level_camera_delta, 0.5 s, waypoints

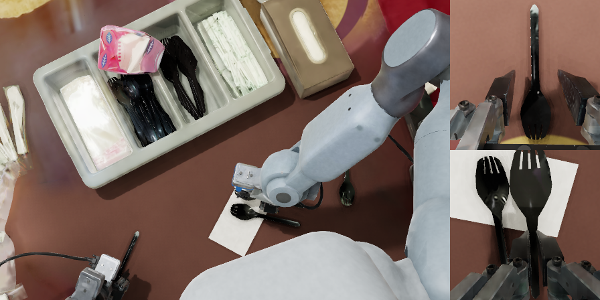R 96 1394 186, -4 100 2, 23 -1 97, 8. L -235 1400 30, 16 90 40, 92 1 -39, 42. Camera 1449, 0 98 21, 100 0 0

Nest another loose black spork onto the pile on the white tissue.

R491522460499499501492 L500536498500500500482
